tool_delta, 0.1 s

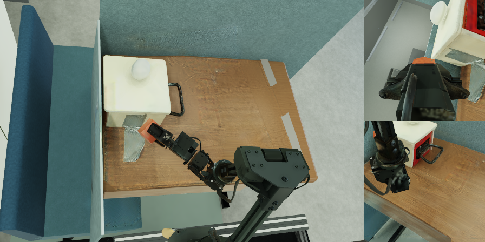R 108 660 294, -84 -3 55, 13 96 26, 39. Camera 788, 23 87 43, 97 -25 0

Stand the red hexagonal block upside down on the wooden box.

R505484513503520537461
